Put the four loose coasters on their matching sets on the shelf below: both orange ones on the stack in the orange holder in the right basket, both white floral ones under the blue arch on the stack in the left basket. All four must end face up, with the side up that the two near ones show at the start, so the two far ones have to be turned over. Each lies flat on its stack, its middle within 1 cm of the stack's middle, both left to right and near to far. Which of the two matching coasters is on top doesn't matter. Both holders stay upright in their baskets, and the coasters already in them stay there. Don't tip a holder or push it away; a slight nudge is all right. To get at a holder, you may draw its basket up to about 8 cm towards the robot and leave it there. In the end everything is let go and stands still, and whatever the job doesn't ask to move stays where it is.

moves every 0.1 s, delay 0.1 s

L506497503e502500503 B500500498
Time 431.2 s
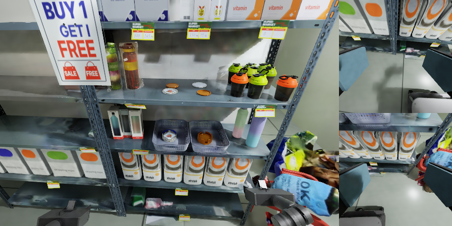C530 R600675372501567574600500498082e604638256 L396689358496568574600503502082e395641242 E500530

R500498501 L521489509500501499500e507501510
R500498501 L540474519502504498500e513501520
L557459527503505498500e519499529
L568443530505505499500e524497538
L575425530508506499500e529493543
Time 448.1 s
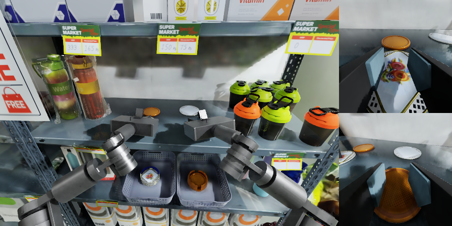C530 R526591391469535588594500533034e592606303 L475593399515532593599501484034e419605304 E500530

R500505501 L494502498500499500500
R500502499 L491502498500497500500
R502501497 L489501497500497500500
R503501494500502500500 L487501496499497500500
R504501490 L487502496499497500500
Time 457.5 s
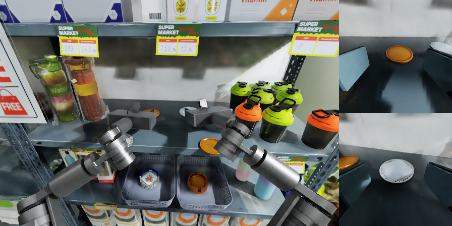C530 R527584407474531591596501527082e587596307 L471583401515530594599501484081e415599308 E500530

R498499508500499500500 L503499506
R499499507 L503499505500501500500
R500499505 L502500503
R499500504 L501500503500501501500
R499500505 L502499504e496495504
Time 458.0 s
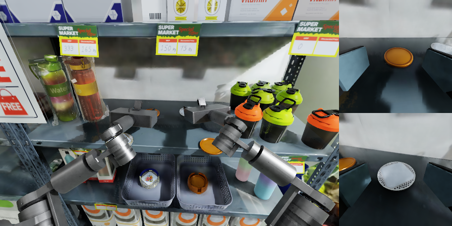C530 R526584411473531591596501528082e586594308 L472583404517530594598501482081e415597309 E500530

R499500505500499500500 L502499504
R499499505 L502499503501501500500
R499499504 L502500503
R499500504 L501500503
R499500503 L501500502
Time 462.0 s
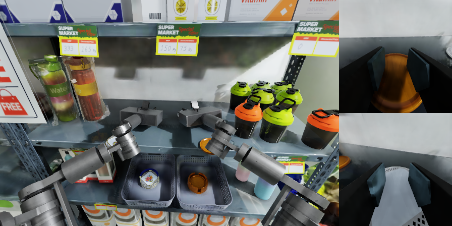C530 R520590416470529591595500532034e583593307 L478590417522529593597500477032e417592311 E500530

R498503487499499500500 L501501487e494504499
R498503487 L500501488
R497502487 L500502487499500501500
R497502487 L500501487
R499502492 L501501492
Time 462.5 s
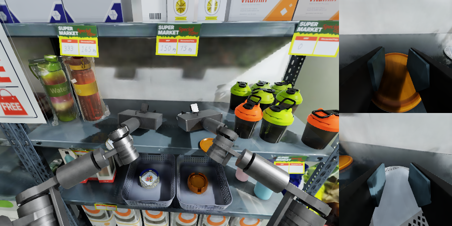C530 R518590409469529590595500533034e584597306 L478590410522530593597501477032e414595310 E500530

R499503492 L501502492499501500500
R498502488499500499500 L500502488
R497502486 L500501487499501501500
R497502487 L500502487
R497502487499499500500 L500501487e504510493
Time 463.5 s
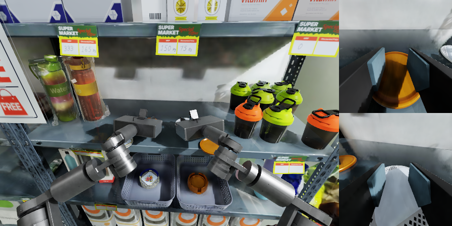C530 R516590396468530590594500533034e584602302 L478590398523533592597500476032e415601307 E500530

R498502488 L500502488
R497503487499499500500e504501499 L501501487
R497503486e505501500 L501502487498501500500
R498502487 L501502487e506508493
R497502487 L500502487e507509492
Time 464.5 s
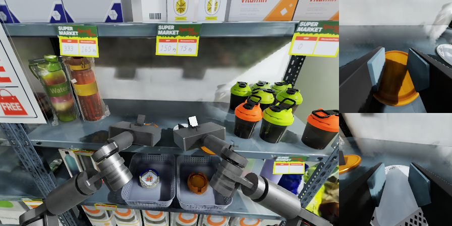C530 R513590383467531589594500535034e585605300 L478590385524536590596500474032e416606303 E500530

R497503487e502499501 L501503486
R497503486499499500500e503498502 L501502486498501500500e507507493
R497501487 L501502487e508506493
R497502487 L501502487
R497503486 L501502487
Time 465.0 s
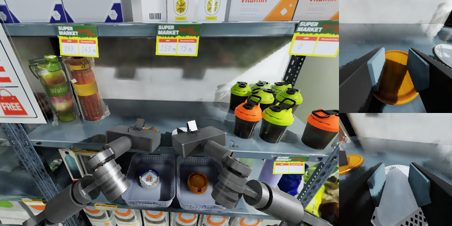C530 R512590376466531589593500536034e585606299 L478590378525537589596500473032e419609301 E500530

R497503486 L501502486498501501500
R497502492499499500500e501497502 L500502491
R497502492e502496504 L501502492
R498502488 L501502489
R497502487 L501502488
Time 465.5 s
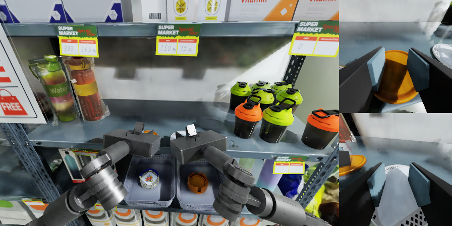C530 R510590370465531588593500536034e584606299 L478590373525538589596500473032e420610299 E500530

R497502488499500499500 L501502488499501500500e508505493
R497502489 L501502489e508505493
R497502489 L501503490498500501500
R498502490e502497503 L500502491
R498502492499499500500e503495504 L500501492
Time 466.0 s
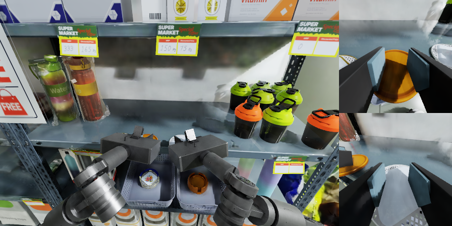C530 R509590364466532588593500536034e582607298 L478590367525540588596500472032e423612297 E500530

R499501495 L501502494
R499502496 L501502497
R499502497 L500502499
R500500499 L500499500
R500498500 L500495500
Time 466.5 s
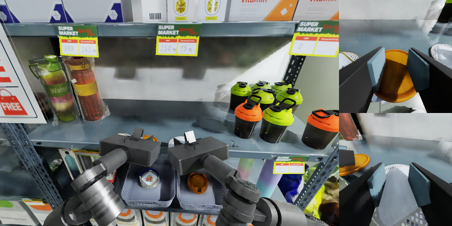C530 R508590362465533588593500537034e582606299 L478590365525540588596500472032e424612297 E500530

R500494500499500500505e501492506 L500493499500501500508
R500492500500500500505e500490507 L500492499500501500508
R500492500500500500518 L500493500500500500519
R501494500500500500516 L501494500500500500516
R501494501500500500522 L500495500500500500520
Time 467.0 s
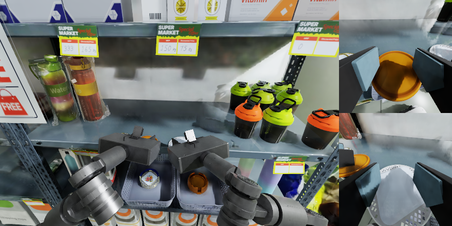C530 R508589361466535587593500537052e582604301 L478588364526542587596501471052e425610298 E500530

R500495501500500500517 L500495500500500500516
R500495500500500500517 L500495500500500500516
R500496500500500500511 L500496500500500500511
R500497500 L500498500
hold
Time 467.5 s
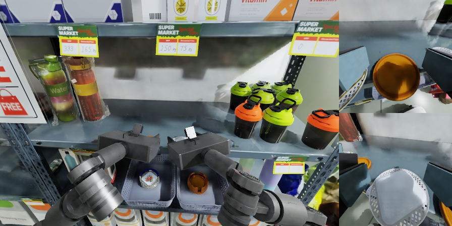C530 R508586361465535587593500537082e581602302 L478586365525542587596501472081e426609299 E500530

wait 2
R502500495500501503500 L502499495500500498500
R504501489499502505500 L504500489499499495500
R505501487499502505500 L504500487498499495500
R505500487499502506500 L504500487498499495500
R504501488499502506500 L505500488499499494500
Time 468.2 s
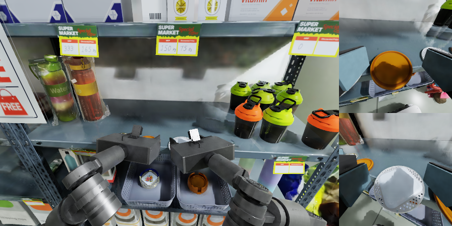C530 R511585357465533588594506534082e581605300 L479585360527542587596495473081e428610297 E500530

R504501487499502505500 L505500488499499495500
R503501491499502504500 L503500492499499497500
R504500493498502507500 L505500493498499494500
R508500491498504510500e503506495 L508500490498499491500e506504493
R509500490498505511500e503507494 L509501489498498490500e510507487
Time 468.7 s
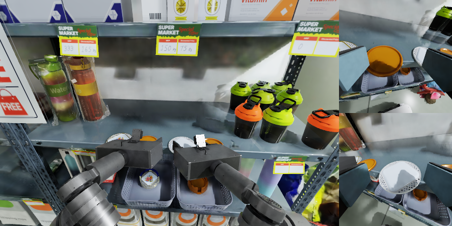C530 R513585352466531589594519530082e580609296 L482585355529541586596483475081e432612293 E500530

R506501494499502506500 L505501494498499494500
R505501496498503509500 L505501496497499492500
R507500495497506515500 L506500495496497486500
R508501495497506516500 L507501495496497484500
R509501495497506516500 L507500495496497484500
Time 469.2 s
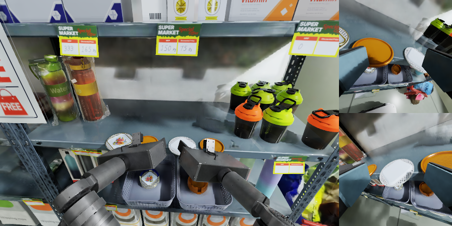C530 R517585348468527591589540520082e581613291 L485585352535539585591463480081e435614287 E500530

R510501495496506516500 L507501495495496485500
R510499496496507516500 L508501495495496485500
R511499497497507516500e503504484 L508501496495497484500e500502484
R511500497497506516500e504506485 L508501496495497484500
R511501497497506516500 L508500497496497485500
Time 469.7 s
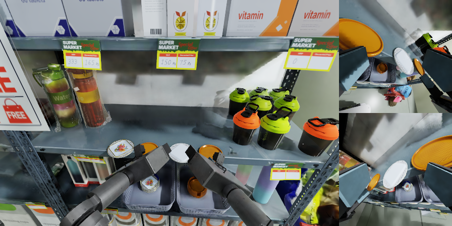C530 R523595347471522593574567507082e585626280 L490595350540534585575435490081e435626274 E500530

R511500497497507516500 L510500497496497484500
R511500498496507516500 L509501497495496484500
R510500498497505515500 L508501497496497486500
R507500498498503509500 L505501498497498492500
R507501498498504509500 L505501499497498492500
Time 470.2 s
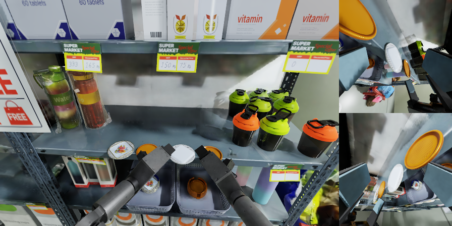C530 R529600344476519595552585496082e587635269 L496600347544528585554416499081e437634265 E500530

R508499498498505511500 L507499499498498489500
R507500498498504510500 L506500498498498490500
R506500499498503510500 L505501498497498491500
R506500499498503509500 L505500499497498492500
R505500499499503508500 L504500499498498493500
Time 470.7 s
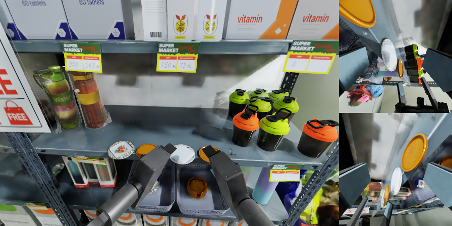C530 R533600344479519596535593489082e586636265 L499600346546524586538408505081e437635261 E500530

R504500499499503507500e502499499 L504500498498498494500
R503500499499502504500e503498502 L503501498498499496500
R503499499499502504500e498500502 L502500499499499496500
R504500499499502505500e496503501 L503500499499499495500
R503499499499502505500e496504500 L503501499498499495500e500504501
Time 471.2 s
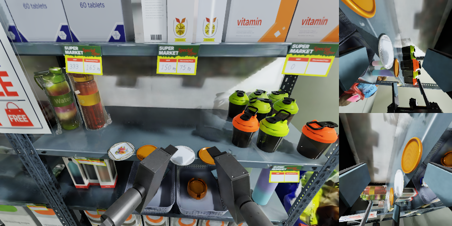C530 R533599342484518597523596486082e582636260 L498600345548521585528404508081e433634259 E500530

R503499499499502505500e496503501 L502500500498499496500e500504502
R503500499499501504500 L502500500499499496500
R503500500499501504500 L503500499499499496500
R503500500500502504500 L502501499499500497500
R502500499500502503500 L501500499499500497500
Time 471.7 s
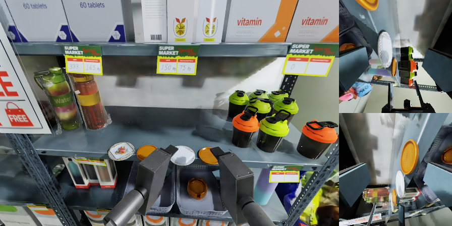C530 R534599342485518597515598484082e582636259 L499600345548519586520403511081e433635258 E500530

R502500499499501503500 L502500499499499497500
R502500499499501504500 L502500500499499497500
R502500500499502504500 L502500500499499497500
R502500500499502504500e501500505 L502500499499499496500
R503499499500501504500e504500505 L502500499499499496500
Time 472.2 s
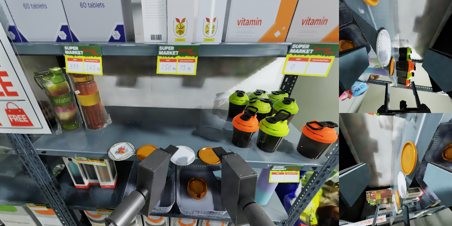C530 R535599341487519597507598482082e581636258 L500600345548518586514402512081e433635257 E500530

R503499499500501503500 L503500499499499496500
R502501500499501503500 L502501499
R501500500
hold
hold
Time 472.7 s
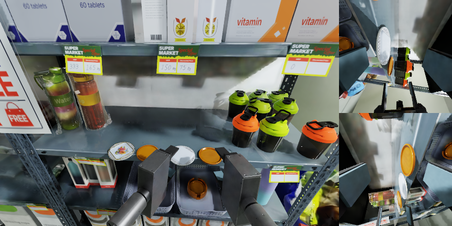C530 R537599341488518598503598482082e582636259 L500600344548516586509401514081e432635256 E500530

hold
R499503505500500500494 L503503504500500500494
R499507509500500500494 L505507508500500500494
R499508510500500500489 L505508509500500500489
R500508510500501500489 L505508509500500500489e491499514
R500506508500501500489 L504506508500500500489e490499516
R499505507500500500489 L503505507500500500489
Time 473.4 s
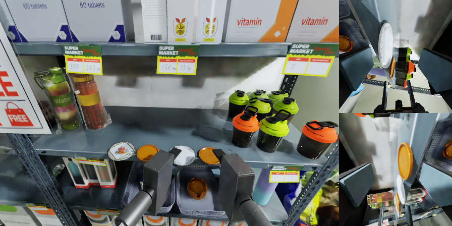C530 R536603345488519598502598481068e584636259 L503604348548516586509401514065e431635258 E500530

R500505507500500500489 L503506506499500500489
R500505507500500499492 L503505506500500500493
R500504505500500499495 L502503504
R500502505500500500494 L502502504500500500495e495498509
R499501505500500501495e505497507 L503501505e495497512
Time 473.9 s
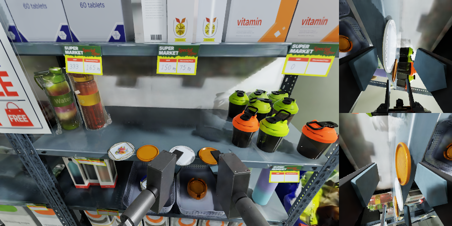C530 R536605349488519598503598481054e586636260 L505606351549516586508401514052e430635261 E500530

R499500505e504497508 L502500505
R500500504 L501501503
R500500504 L502500503
R500500504 L502500504
R500499503 L501500504
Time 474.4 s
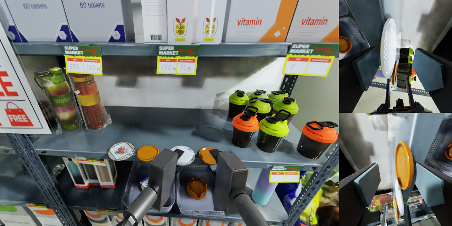C530 R535606351488519598502598481051e587635262 L506607353548516586509401514049e429634264 E500530

R500499502500500500494 L501500502500500500494
R500500501500500500494 L500499500500500500494e498499505
R500500500500500500489 L500499500500500500489e498499505
R500499500500500500489 L500499501500500500489
R500500500500500500489 L500500500500500500489
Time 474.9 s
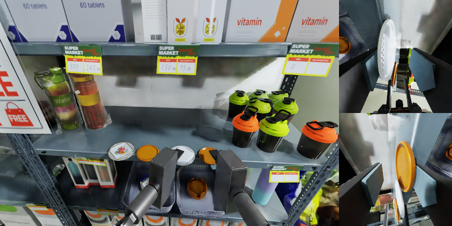C530 R535606352488519598502598481040e587635263 L506607354548516586509401514038e428634266 E500530

R500500500500500500489 L499500500500500501489
R500500500500500500489 L500500500500500500489
R500499500500500500489 L500500500500500500489
R500500500500500500489 L500500500500500500489
R500500500500500500489 L500499500500500500490
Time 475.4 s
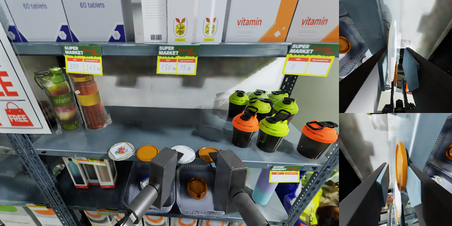C530 R535606352488519598502598481020e587635263 L506607354548517586509401514017e428634266 E500530

R500500500500500500491 L500500500500500500492
R500500500500500500493 L500500500500500500493
R500500500500500500494 L500500500500500500495
R500500500500500500495 L500499500500500500495
R500500500500500500495 L500500500500500500495
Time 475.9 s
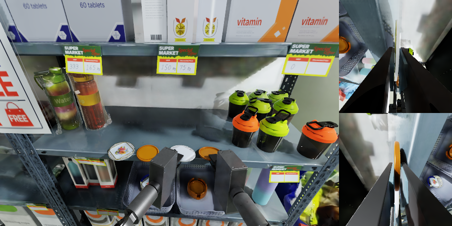C530 R535606352488519598502598481006e587635263 L506606354548516586509401514005e428633266 E500530

R500499500500500500495 L500500500500500500495
R500500500500500500495 L500501500500500500504
R500494499500500500504 L500494499
R500488497 L499488498
R500489498 L499489498
R500495500 L500495499
hold
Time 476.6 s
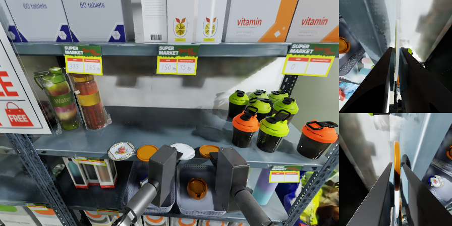C530 R536603351488519598502598481006e585635264 L506604353548517586509401514005e429633267 E500530

hold
hold
R499501494503500500500 L499501494502499500500
R499502488505500500500 L497501489505499500500
R500504487505500500500 L498503486506500500500
R499503488505499501500 L497504487506500500500
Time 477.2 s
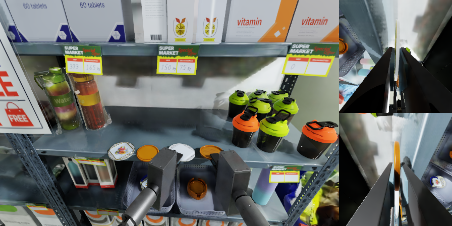C530 R535602348488514598502599487006e587636261 L505603350548512587509401509005e428634264 E500530

R499504487505499501500 L497504487505500500500
R499503487505500501500 L497504487505499500500
R500503491503500500500 L498503490504500500500e499506479
R500505491503500500500 L498505490504500500500
R499505489505500501500 L497505488506499500500
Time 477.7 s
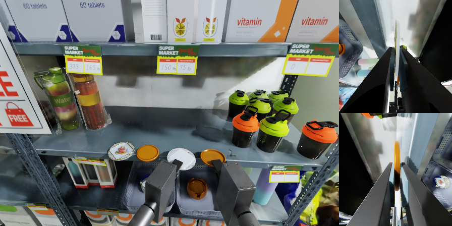C530 R535603342488504599500600496006e592638255 L504604343548502588508400498005e424638254 E500530

R499507489505499501500 L496507488506499501500
R499507489505499500500e511503483 L497507488506500500500e495505475
R500507488506500500500e510502484 L497506488506500500500e497504471
R500507490504500501500 L496508490504499500500
R499509494 L495509493505498506500
